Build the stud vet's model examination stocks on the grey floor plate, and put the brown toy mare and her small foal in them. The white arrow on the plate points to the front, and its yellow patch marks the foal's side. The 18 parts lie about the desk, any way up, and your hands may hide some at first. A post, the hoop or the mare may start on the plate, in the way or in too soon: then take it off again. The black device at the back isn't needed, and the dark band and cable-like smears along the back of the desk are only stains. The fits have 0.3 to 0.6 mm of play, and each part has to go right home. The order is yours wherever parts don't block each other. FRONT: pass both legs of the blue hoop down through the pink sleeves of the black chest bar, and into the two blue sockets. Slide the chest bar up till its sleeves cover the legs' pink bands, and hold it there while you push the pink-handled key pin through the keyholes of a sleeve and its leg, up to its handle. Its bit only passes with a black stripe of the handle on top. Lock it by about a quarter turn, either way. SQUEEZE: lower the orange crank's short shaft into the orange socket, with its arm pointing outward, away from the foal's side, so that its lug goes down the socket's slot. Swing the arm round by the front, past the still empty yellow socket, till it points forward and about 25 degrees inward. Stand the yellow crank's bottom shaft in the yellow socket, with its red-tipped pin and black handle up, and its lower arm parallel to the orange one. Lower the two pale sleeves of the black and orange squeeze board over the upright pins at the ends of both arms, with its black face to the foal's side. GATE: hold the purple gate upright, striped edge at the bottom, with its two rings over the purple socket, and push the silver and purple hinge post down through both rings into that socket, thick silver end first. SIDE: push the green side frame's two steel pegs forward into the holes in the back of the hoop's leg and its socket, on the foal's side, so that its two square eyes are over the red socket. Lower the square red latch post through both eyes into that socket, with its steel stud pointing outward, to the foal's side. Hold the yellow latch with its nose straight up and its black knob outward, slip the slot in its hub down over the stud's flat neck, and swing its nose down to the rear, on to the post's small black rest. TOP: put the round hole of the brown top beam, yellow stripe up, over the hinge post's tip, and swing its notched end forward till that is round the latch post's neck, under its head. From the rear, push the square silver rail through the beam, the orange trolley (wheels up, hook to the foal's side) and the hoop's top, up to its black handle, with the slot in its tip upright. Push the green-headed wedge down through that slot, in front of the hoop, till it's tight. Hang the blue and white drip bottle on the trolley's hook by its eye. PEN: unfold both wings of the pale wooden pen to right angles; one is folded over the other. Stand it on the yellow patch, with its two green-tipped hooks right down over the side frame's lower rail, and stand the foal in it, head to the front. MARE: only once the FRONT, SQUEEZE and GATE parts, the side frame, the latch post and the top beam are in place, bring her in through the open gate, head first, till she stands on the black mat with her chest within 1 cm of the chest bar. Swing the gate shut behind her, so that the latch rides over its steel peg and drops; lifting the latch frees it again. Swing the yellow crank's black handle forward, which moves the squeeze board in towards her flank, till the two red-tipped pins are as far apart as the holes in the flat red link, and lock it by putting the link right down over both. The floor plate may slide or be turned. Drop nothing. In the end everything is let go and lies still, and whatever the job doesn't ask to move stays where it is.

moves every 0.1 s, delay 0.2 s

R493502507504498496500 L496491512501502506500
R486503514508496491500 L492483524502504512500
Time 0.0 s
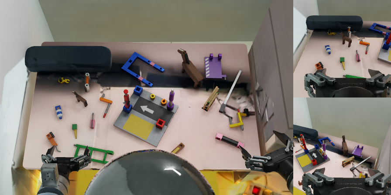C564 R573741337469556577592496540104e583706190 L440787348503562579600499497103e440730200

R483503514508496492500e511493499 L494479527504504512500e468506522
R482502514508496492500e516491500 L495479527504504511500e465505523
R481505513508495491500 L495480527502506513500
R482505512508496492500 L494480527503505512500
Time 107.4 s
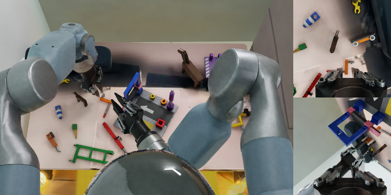C564 R474756375441517579461580454024e554666343 L461793394516599494533500594023e438660330

R500494502507491495500 L502501499
R501493503508491495500e518495498
R498491501509489495500e524497497 Le490506498
R502495504507492496500 Le489507498
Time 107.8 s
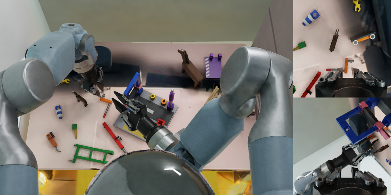C564 R474754374430513570474587458024e560664342 L462793394517598494533500594023e436661330

R500496503504496498500 L504500500
R501497503e506499499 L502500500
R500498501e506500499
R499498501
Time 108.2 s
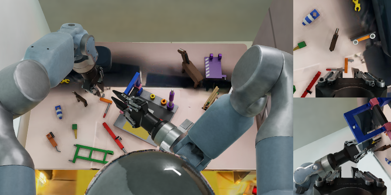C564 R475753375426511566480590462024e565663342 L462793394517598494533500594023e434662329

R498498500
R498498500
R498498500
R498498500
R499498500
hold
L502509499
L503516499
L504516498
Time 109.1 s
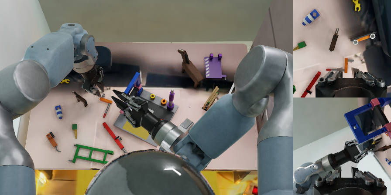C564 R475753375426511566479590462024e566664342 L462795394517598494533500594023e434664329

L503513499
L502510501
L502510500e498514498
L502508500e497513497
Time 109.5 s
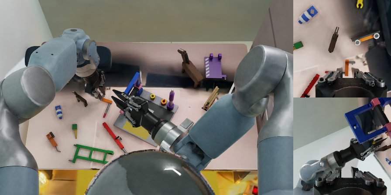C564 R475753376426511566479590462024e566664342 L463800393517598494533500594023e435669329

L504507499
L503507500
L502506500
L503504500
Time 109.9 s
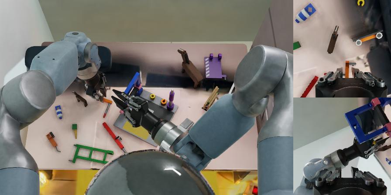C564 R475753376426511566479590462024e566663342 L463803393517598494533500594023e435673328

L502502500
L502501500500501500476e497505498
L502501500500501500476e497505498
L503500500500499499486
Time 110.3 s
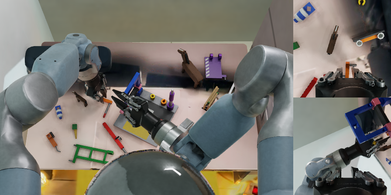C564 R475753376426511566479590462024e566663342 L463804393516599494534500594014e435674328

L501500500500499500491
L501500500500500500491
L501500500500500500491
hold
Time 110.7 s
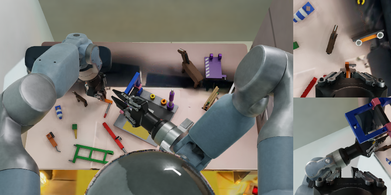C564 R475753376426511566479590462024e566663342 L464804393517598494533500594009e434674328

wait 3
L501487499
L501473499
L499465501499495500491
L499466498497489500491
L500469494496486500491
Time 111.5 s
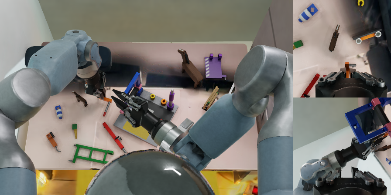C564 R475753376426511566479590462024e566663342 L463796393516598494530501595009e431668328

L499470495495485499491
L499470494495484499491
L498470496495483500491
L499469495495484500491
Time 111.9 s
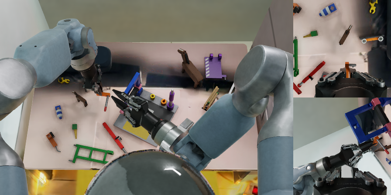C564 R475753376426511566479590462024e566663342 L462784391518598491507508599009e425659327

L499470495496484500491e483484495
L498470495495484500491e482485494
L501470494495484499491
L500470496496483500491
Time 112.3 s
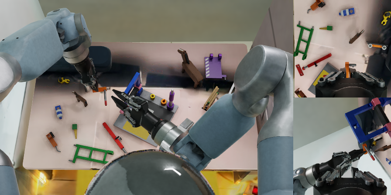C564 R475753376426511566479590462024e566663342 L460773388520597488482516597009e419652325

L498470495495483500491
L499470495495484500491
L499470496496484500491e495474494
L499481498498491500491e499480497
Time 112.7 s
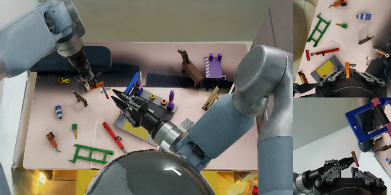C564 R475753376426511566479590462024e566663342 L460761386524596486458523588009e415646323

L495494500
L498501498
hold
hold
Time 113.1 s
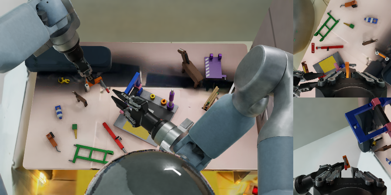C564 R475753376426511566479590462024e566663342 L460756386525596486451525584009e414641322

hold
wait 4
R494502506500500502500
R490502510501500504500
R490502511501500503500e513519495
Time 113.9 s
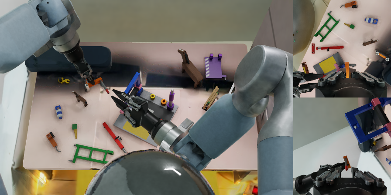C564 R473753377426509566478590462024e567665342 L460757385525596486451525584009e414641322

R492502509e519517494
R497502511
R495500508
R498501505
